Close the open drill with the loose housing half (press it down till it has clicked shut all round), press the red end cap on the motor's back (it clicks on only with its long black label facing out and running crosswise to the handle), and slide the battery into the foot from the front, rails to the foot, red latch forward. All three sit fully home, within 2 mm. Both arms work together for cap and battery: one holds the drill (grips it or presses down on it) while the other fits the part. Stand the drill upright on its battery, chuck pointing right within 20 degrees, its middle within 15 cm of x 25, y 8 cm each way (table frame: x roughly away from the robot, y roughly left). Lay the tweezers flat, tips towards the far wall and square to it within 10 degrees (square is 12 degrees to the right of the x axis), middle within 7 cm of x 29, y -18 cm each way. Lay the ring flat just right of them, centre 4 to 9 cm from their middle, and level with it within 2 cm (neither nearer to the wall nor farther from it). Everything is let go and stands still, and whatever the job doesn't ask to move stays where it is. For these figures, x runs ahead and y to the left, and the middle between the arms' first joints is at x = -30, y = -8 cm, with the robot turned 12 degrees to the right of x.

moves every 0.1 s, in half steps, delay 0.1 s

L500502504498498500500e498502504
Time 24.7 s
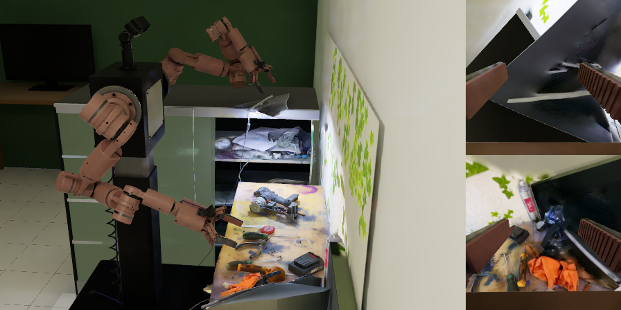C520 R511679583592537492482524405082e389664633 L541623803556583495442535427082e504604843

R502498496 L501508514496494502500e491504517
R502496496 L502514528492488505500e481506534
L502518544490482505500e470508551
L501520556488476505500e459506562
L502516566486470505500e448500571
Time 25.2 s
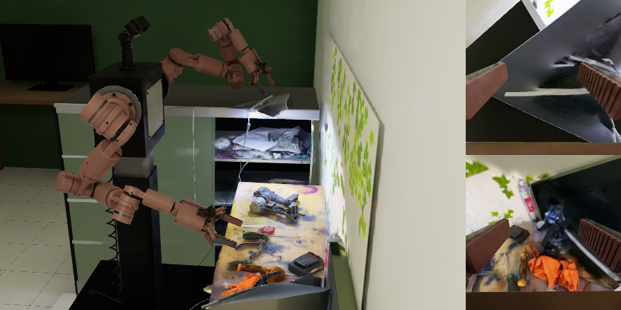C520 R511679583592537492482524405082e389664633 L541626809554584495449528419082e499606851

L503510576484466503500e436492576
L503500582488466497500e428482575
L505486584489466493500e422466573
L507468578493468491500e421446563
L510452565497472488500e426428549
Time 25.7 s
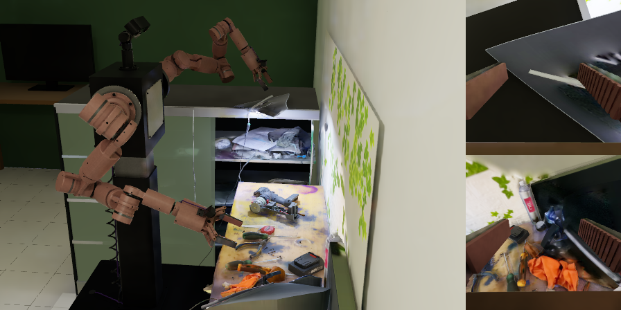C520 R511679583592537492482524405082e389664633 L543625828556583500477515404082e482600869

L516436547501476484500e431414534
L522426518506484479500e443404515
L523424484508496479500e455396496
L525428446508506481500e472394476
L528440403511516485500e492390457
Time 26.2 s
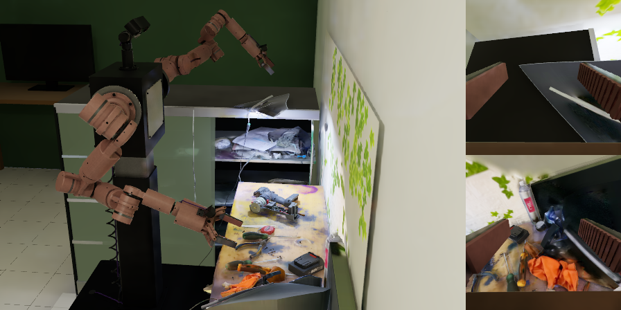C520 R511679583592537492482524405082e389664633 L548606831570571508493517402082e467577874

L520460368511524489500e513400441
L509486333510532495500e529412425
L491520310504538502500e543430418
L470546298503542508500e550446411
L446568298501544516500e556460407
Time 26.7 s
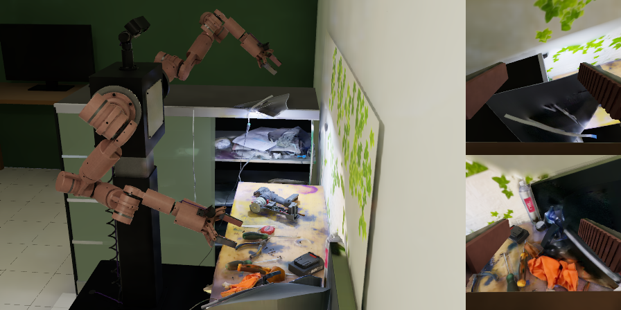C520 R511679582592537492482524405082e389664633 L549602788573567490468521408082e472555858

L425582310500542520500e558476410
L408586327498540522500e557490415
L398582350496536524500e552502425
L401570380496530522500e542508436
L409558408496526520500e534512449
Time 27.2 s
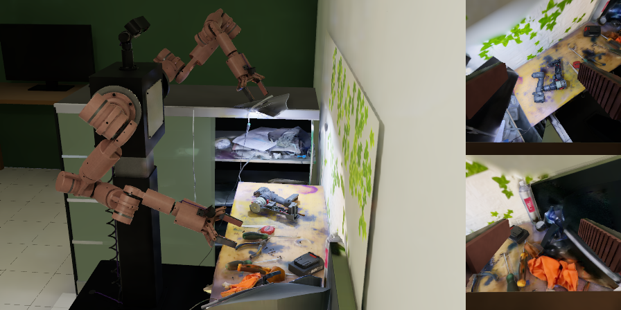C520 R511679582592537492482524405082e389664633 L527621742551578465435508425082e485550837

L430540436497518516500e523510464
L459522466499510510500e514506479
L485510487e505504493
hold
hold
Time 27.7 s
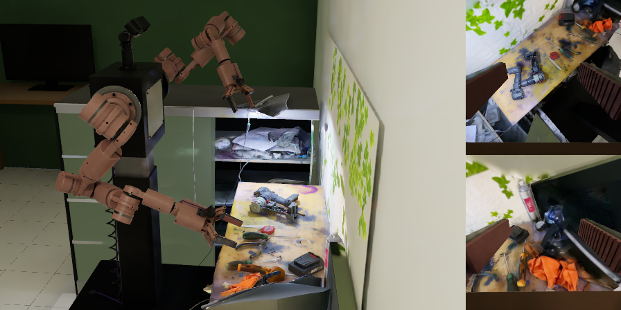C520 R511679582592537492482524405082e389664632 L514629731538582458427499432082e491552829

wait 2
R502500502503498506500 L506510497
R504498504505494510500 L508520497500498500500
R510492501505490516500e520546390 L514538499502494502500
R512490501508488523500e546556341 L522552496502494502500
R516486503511482533500 L532572493502490504500
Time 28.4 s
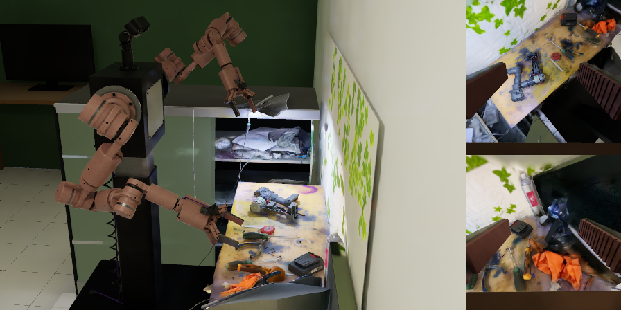C520 R512679584588547500484529406082e395669616 L517634730539582459428499430082e493554827

R522482504517478539500 L539584492505488506500
R526474500514474541500e671464278 L543596492507486505500
R524476504516474545500e669432328 L545602492505484506500
R523480506518474545500 L543604492504486504500
R525478508520476544500 L543608492505486506500
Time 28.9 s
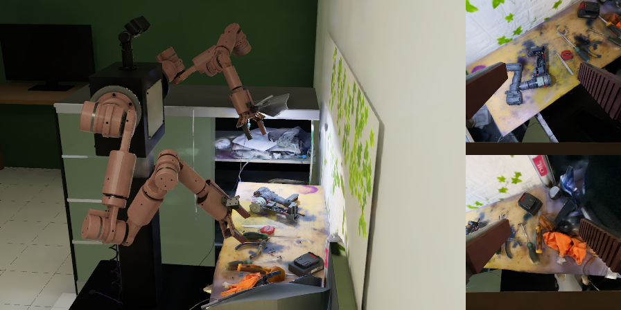C520 R516676586559576527490540409082e431666566 L528657727541585466438499422082e502564816

R525480514518476545500 L543606492505486506500
R522486524518476549500 L543608492505486506500
R515502559505484538500 L539598492505488506500
R512514593497490528500 L537594493505488506500
R504526608485498507500e537502551 L530576495504490504500
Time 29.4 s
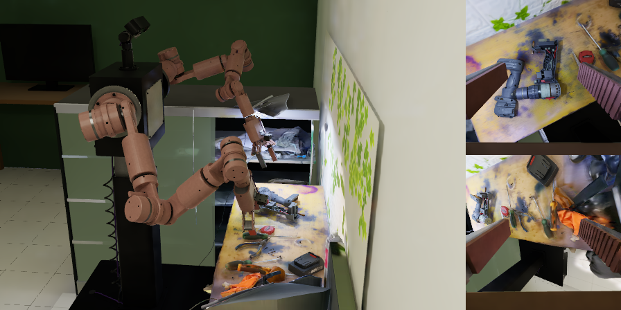C520 R521675596518587545488547413082e459648559 L541684725540588475449499414082e508580804

R498534611473506490500e513526557 L524564498504492504500
R492540611471506485500 L516544497502494502500
R492538613473506484500 L510528497
R490538615471506485500 L504514498
R488536612471506487500 L500504502
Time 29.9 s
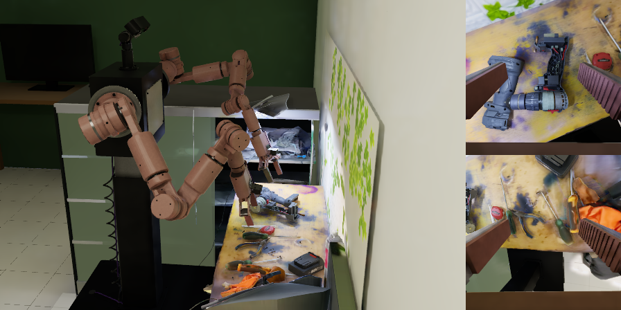C520 R520686625527594520484525405082e465653577 L546696724540589479454499411082e509588797

R490534609473506486500
R489534605475506486500
R495528583479506488500
R493522575483502491500
R494514551490502495500e488502565
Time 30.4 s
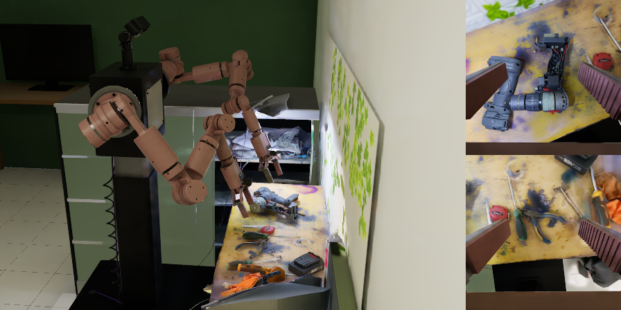C520 R518695650539592496479504402082e467654603 L546696723540589479454499411082e509588797

R495510535494502497500e488502547
R497506516
R499500506
hold
hold
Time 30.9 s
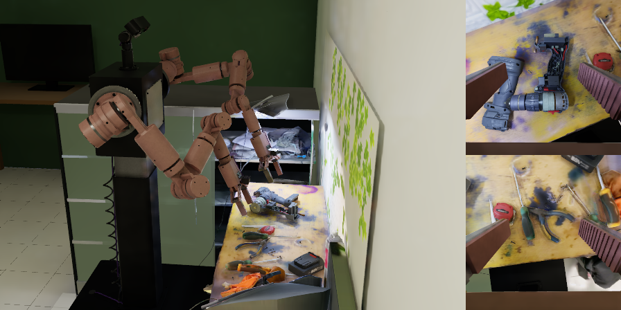C520 R517696656541591491478500402082e466654612 L546696724540589479454500411082e509589797

hold
L502508504504498502460
L505518508508498501460
L507534511516498503460
L508550517524496504460
L510554517524494504469
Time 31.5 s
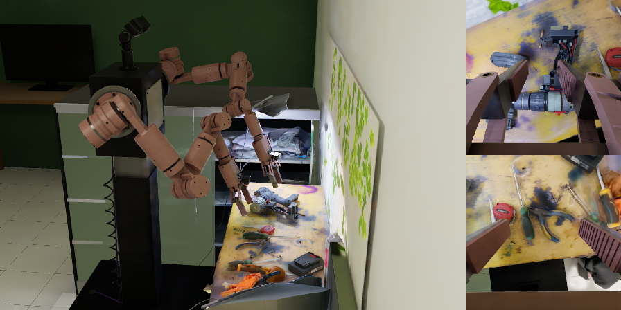C520 R517696656541591491478500402082e466654612 L547702726539591488456507411031e507590791

L508556517524496504482
L503540512518496502500
L501526506510498501500
L500512502
L498504502
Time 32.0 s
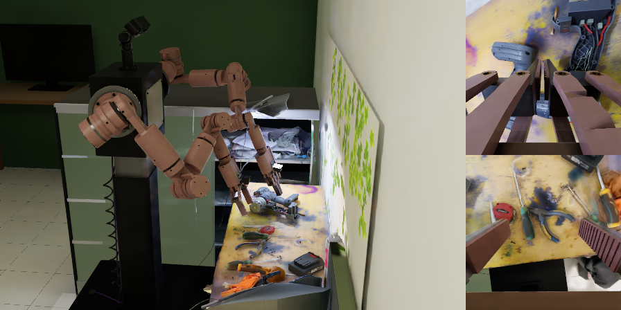C520 R517696656541591491478500402082e466654612 L549712729537593504458521412004e503598777

hold
hold
L504510498
L508520497
L512534499
L516544501502500502500
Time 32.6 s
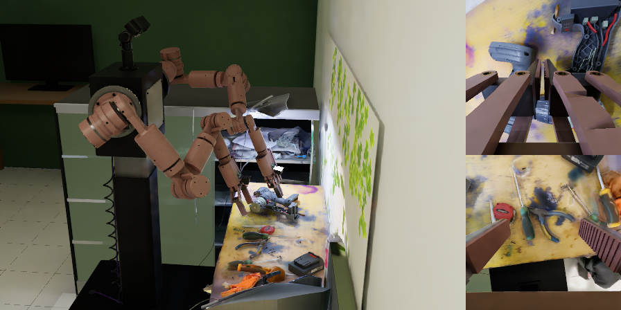C520 R517696656541591491478500402082e466654612 L550715729537593504458521412004e503601776

L514542501
L510536501
L516524519498494498500
L525514534497486494500
L530506542497482492500
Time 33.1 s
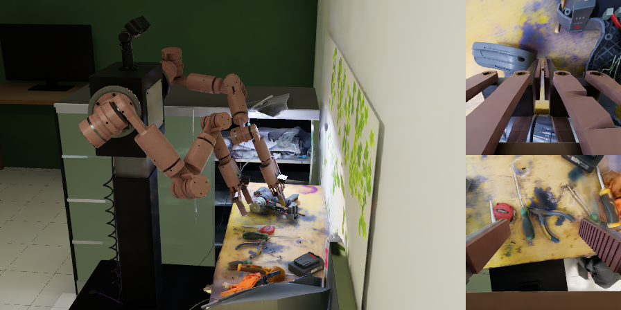C520 R517696656541591491478500402082e466654612 L555724731538593505461521410004e501609775

L532502545497482492500
L529500550497480492500
L523498550497476490500
L519498551497476488500
L515500553497478488500
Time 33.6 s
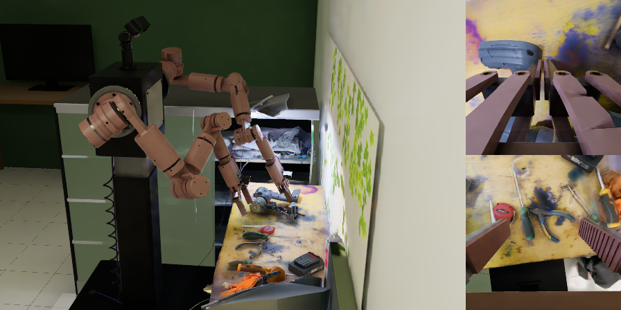C520 R517696656541591491478500402082e466654612 L562724743544589511482521404004e504608780

L510500547497480490500
L506500542497482492500
L502496540497484492500
L500494540497484492500
L493472517498490496500
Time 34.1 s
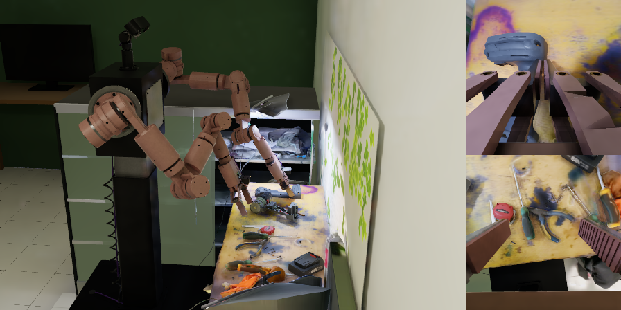C520 R517696656541591491478500402082e466654612 L564724756549586517502518402004e506606785

L488450497
L493454491
L497470494
L498486498
L500496500
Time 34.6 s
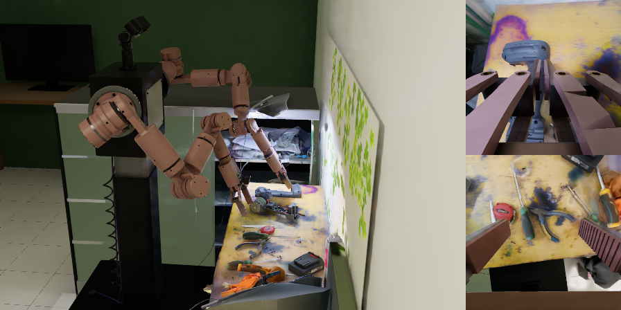C520 R517696656541591491478500402082e466654612 L562715756549585518504518402004e507600787

hold
hold
hold
L492502503498502500540
L486502505496504500540
L469504517492508501540
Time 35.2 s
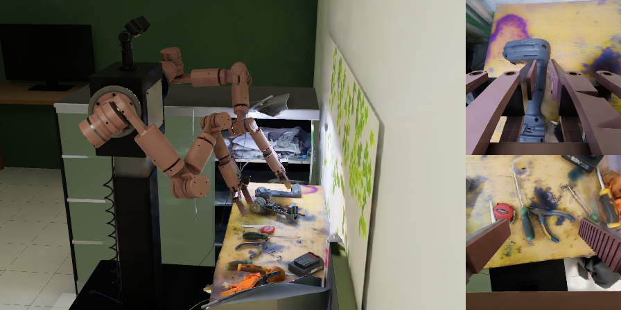C520 R517696656541591491478500402082e466654612 L561715757549585517503517402025e508599790

L456504522488510501531
L450506529488510503519
L451508531488512503508
L466506521492508501500
L477506514494504501500
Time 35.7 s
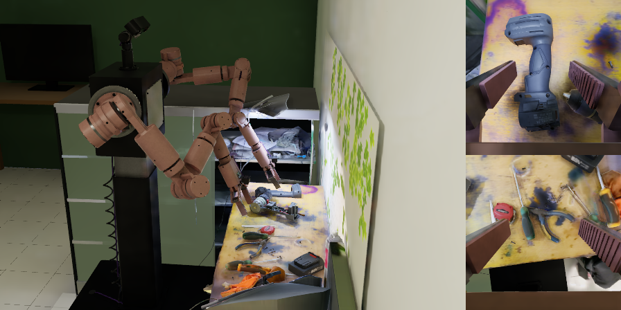C520 R517696656541591491478500402082e466654612 L550716762550587503494507400065e510598806

L488502505
L496502504
hold
hold
hold
L504510498500500500489
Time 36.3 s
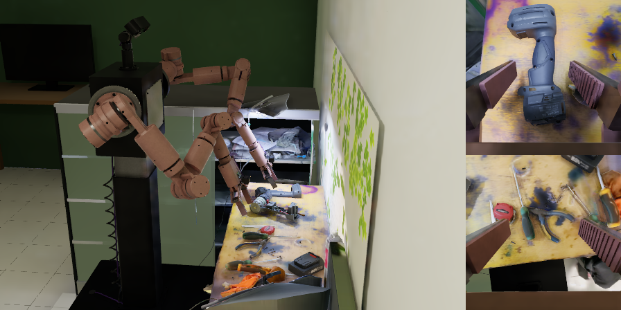C520 R517696656541591491478500402082e466654612 L548717763550587500492505400065e511600810

L507520493502500500489
L516534495502502500492
L522542498
L516536503
L512526501
